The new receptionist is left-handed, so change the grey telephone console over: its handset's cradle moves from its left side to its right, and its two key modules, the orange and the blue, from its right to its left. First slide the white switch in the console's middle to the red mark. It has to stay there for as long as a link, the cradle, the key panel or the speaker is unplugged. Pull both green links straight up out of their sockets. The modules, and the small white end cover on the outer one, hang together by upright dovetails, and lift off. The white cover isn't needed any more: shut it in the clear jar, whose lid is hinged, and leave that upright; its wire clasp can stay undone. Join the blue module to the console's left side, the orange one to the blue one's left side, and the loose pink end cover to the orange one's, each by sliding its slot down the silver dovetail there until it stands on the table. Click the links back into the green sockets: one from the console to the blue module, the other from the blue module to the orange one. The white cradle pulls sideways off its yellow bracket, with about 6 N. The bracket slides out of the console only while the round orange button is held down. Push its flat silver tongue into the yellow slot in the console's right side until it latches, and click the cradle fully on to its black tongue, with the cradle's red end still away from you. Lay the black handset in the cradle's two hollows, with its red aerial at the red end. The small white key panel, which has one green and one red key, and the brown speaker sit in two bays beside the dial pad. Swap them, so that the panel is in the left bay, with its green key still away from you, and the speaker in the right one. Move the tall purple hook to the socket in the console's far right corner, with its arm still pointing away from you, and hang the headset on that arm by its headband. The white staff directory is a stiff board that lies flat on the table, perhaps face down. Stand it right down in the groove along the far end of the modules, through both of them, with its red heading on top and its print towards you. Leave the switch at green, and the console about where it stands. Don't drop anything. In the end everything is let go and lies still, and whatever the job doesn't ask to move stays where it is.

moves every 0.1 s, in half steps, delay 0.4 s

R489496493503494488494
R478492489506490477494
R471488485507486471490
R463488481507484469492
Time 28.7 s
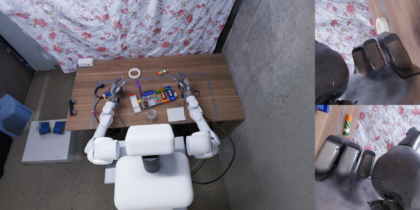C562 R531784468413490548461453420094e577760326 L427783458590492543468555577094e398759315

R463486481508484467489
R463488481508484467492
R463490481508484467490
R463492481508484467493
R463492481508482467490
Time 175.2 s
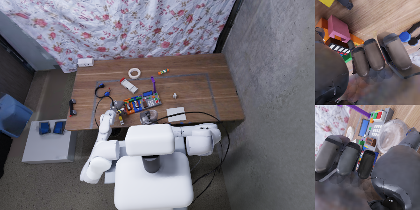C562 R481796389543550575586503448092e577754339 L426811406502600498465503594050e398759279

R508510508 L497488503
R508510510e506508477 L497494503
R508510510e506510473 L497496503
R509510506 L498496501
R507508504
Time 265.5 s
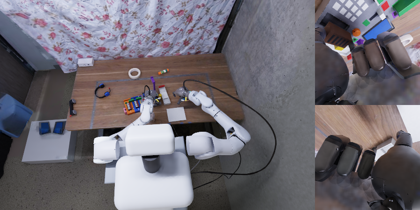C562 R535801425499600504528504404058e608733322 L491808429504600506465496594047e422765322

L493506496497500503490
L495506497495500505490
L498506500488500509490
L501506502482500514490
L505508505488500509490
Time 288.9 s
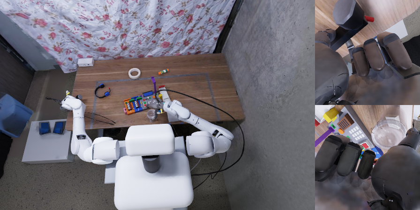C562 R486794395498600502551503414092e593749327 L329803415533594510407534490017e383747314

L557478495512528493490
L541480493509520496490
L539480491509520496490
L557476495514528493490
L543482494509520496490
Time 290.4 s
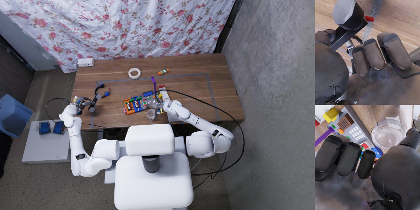C562 R486794395498600502551503414092e593749327 L369790412556583506429544555017e387753288

L557478495512526493490
L544484498509520496490
R495486503502496511495 L544486498510520494490
R490472506503492521495 L560480498512528493490
R498480510503494515500 L546486498510522494490
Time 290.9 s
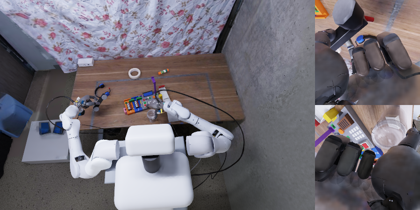C562 R486794395498600502551503414092e593749327 L382785410562578501445542573017e387753286

R500478510502492517494 L545484500510520494490
R490466508502486527494 L558480499512526493490
R499476512504492519500 L548484499510522494490
R501478515504492517493 L545484500509522496490
R488468507502486525493 L558478499512526493490
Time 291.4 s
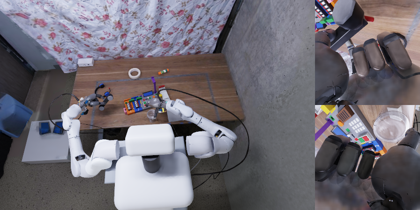C562 R484790395486599503555510417087e597746325 L395781409566575495464537585017e387753288

R497476512502492519500 L549482501510522494490
R498476516504492519494 L549486501510522494490e491492522
R489466512504488528493 L560480498512526493490e489492530
R493474511501492521500 L548486499509522496490
R493474513501492521494 L549486499509522496490
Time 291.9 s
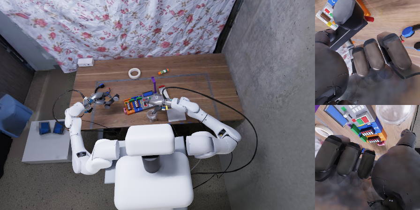C562 R481782397465594502560524423075e600743325 L408776408569571488485530594017e387754293

R485464511504486528493 L560478500512528493490
R491474510501490521500 L549482501510522494490
R489474510501490521494 L549484503510520494490e492488535
R484466508502486527494 L562478498512526493490e492486543
R488474509501490521500 L548488497509522496490
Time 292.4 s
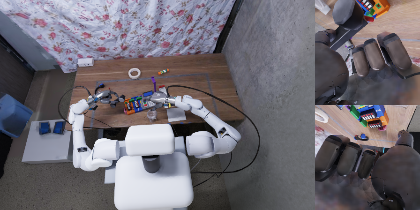C562 R479775399446584500560538429063e600743326 L422772407570569479507522597017e387753300

R480464514501492521496 L549486499510524494490
R470450513502488525495 L557480501512526493490
R472456514503490523500 L552480504510522494490e496484544
R474464512502490519500 L540484503507516496490e487480536
R474468506502490517500 L531494499507516497490
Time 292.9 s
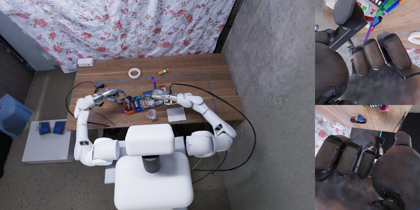C562 R476767401430572495557551435054e595745332 L435768406569567471528512595017e387752309

R476470507502492517500 L531492497505514497490
R480474506501494515500 L526490502505510497490
R485482505502494511500 L520490501505508497490e489484520
R485486501502494511500 L510494502e483480512
R486486499502494511500
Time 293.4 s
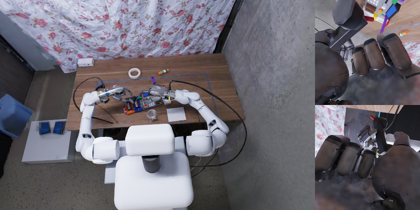C562 R470757404419558490552562441050e587748339 L445765406567566465544504590017e388750319

R486488497500494510500
R486486497500494510500
R486488497502494511500
R490490498502496509500 Le485486501
R494494499 Le485486501
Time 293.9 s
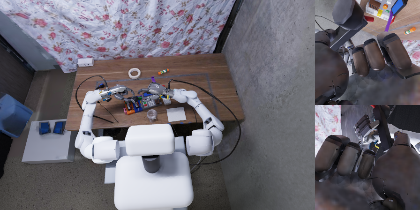C562 R467753405414550487548568444050e581749344 L449763406566566463548501588017e387748322

R497498497e504492507 L500504498
R497498497e504492507
R497500497
hold
hold
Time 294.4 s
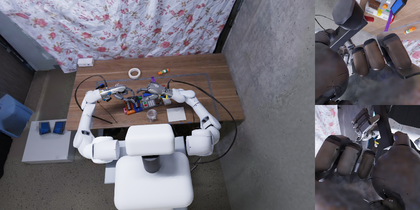C562 R465752405412544485545571445050e577750346 L449763406566566463548501588017e385746323

hold
hold
hold
hold
hold
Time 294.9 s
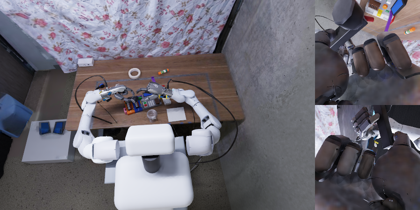C562 R465752404412544484545571446050e578749347 L449763406566566463548501588017e385746323

R486506499498498500500
R474510498499496498500
R476508496
R481508495
R482512498
R481512495
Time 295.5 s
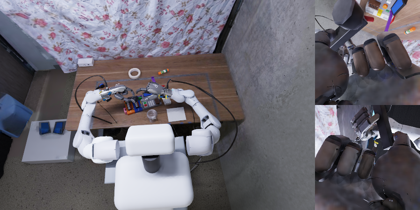C562 R463752404412544484546570446050e577749347 L449763406566566463548501588017e385746323

R484510496e496496507
R490508498e502492509
R491510496
R488508497
R488506497
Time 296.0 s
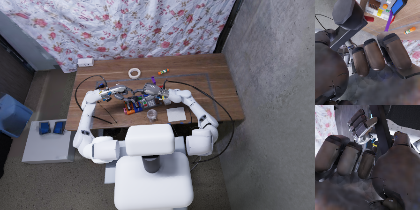C562 R458754404412545483546570446050e574749349 L449763406566566463548501588017e385746323

R490504498
R492506498
R496504499
R498504500
R500504500500500500460
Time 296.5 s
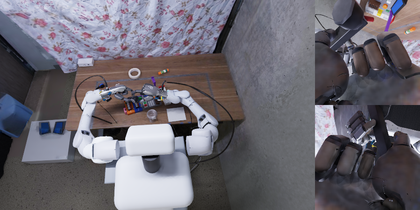C562 R456755403412545483547570446050e574749349 L449763406566566463548501588017e385746323

R498502500500500500460
R498502500500500500479
R498502500500500500479
R500502500500500500479
hold
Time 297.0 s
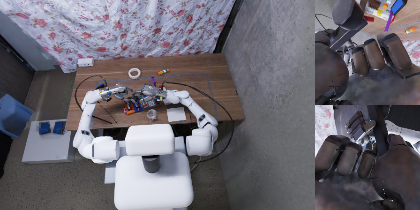C562 R456755403412545483546570446024e573749349 L449763406566566463548501588017e385746323

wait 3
L500500500500500500523
L500500500500500500523
L500500500500500500514
R500496500
R500496500
R500496500
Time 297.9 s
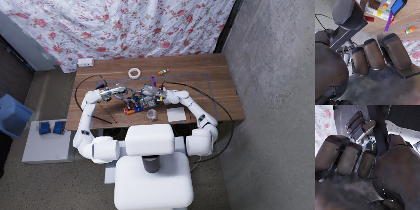C562 R455756403412545483547570446024e573749350 L449763406566566463548501588025e385746323

hold
hold
hold
hold
hold
L483484510
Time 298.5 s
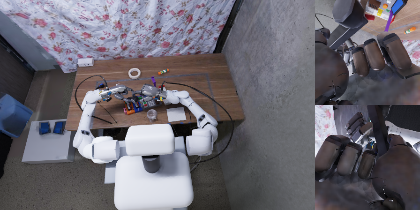C562 R455756403412545483547570446024e573749349 L449763406566566463548501588033e385746323

L467468519
L448464529500498502500
L439474531499496504500
R518502504507498496490 L433488530501492506500e475460519
R534506506514498491490 L432498529501488506500e472460514
R544502513519498488490 L430510525498488508500
R548500513521498489490e536466515 L432514525498490508500
R553500512524496487490 L432516527498490508500
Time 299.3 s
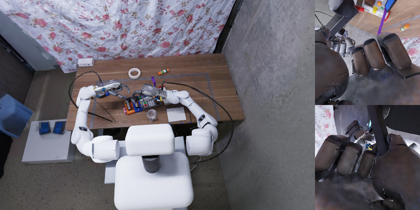C562 R456756403413545483547570447024e574749350 L438757411566566464547501588033e383741328

R553508510524496485490 L435514532501488506500
R531502507514498491490 L462508520499492504500e493476519
R538502513517498490490 L464516520498484510500e473476483
R555514513526494484490 L452536522497476520500
R542504514521498489490e531464509 L467528509497484512500
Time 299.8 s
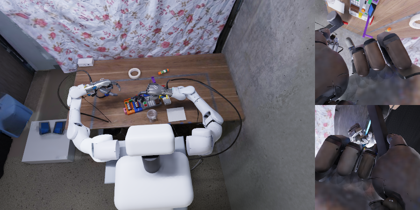C562 R467759405418557489556573461024e581743352 L421759417564571470538505592033e379734332

R538502515521498491490e531462507 L471528510498482510500
R547524511527494482490 L462542522498474516500
R537518511520498486490 L469530511499482512500
R536510513521498489490 L473532510497484512496
R546522515528496484490 L462544520498476516500
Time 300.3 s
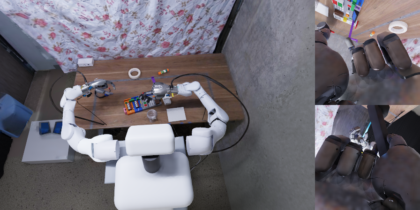C562 R477761407425566498564573475024e587737353 L411765423561577479523508597033e375730328

R536512515519498488490 L471534512499482512500
R536508515521498489490e523472499 L473536510497482512500
R547520517528496484490e528468494 L464546520498476516500
R538518511520496486490 L473534512497482512500
R535516510519496488490 L475534511497482512500
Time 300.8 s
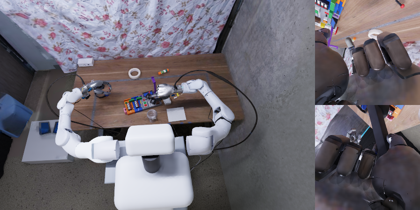C562 R488767409434575510574567492024e593731352 L402774429554584490502510599032e371729319

R541524516526496484490 L462544522498476516500
R534518512519498488490 L474536512499482512500
R530518513519496488490 L477536511497482512500
R536530521526496484490 L464544520498476516500
R527520517519498488490 L474534514499482512500
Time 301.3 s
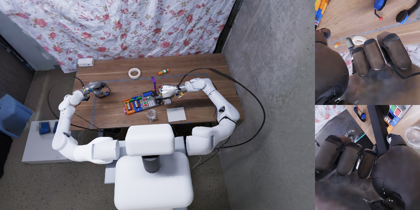C562 R497772413443578524582557507024e598726351 L393783434544590498482511598032e369728313

R524524520519496488490 L478536513497482512500
R531538532526496484490 L468546521498476516500
R523528524519498488490 L483536512498484510500
R517526525519496490490 L491544510498484510500
R518538537524496485490 L477556517499478514500
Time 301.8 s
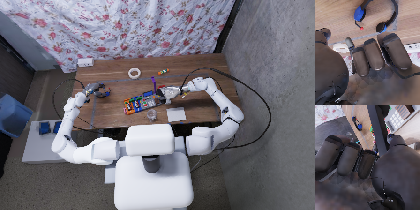C562 R505778418451579538587545519024e601723348 L385792438532595504463508592032e369729309

R515534534519498488490e498492508 L488552516498482510500
R512534538521498489490e497492512 L490554514498484510500
R521544550527496482490 L485558519499480512500
R516534537520498486490 L493550511498484508500
R504530528512498493490 L505524503500494502500
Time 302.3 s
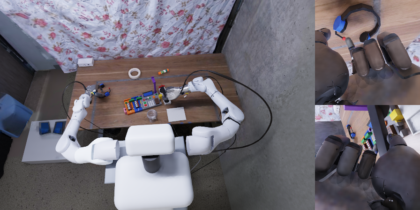C562 R511786426459575552591529530024e602723348 L378804443518598508446503584032e371734310

R503534530512498493490 L501504502
R500536525512498493490
R498520516507500496490
R496520507e495494511
R496522507e493494513
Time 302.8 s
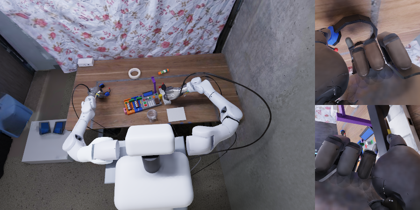C562 R514795435465569564592513536024e600723350 L375813446511599509437500577032e376740313

R500522508
R500516510
R498514510
R496514507
R496514507
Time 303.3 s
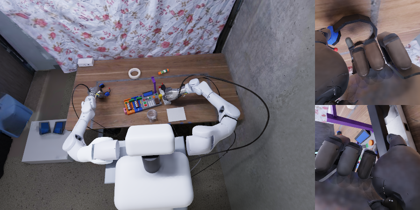C562 R513801437466567566592510537024e598724352 L375813446511599509436500577032e376740313

R497514505
R499508504
R501504502e501490506
Re501490504
R505502503
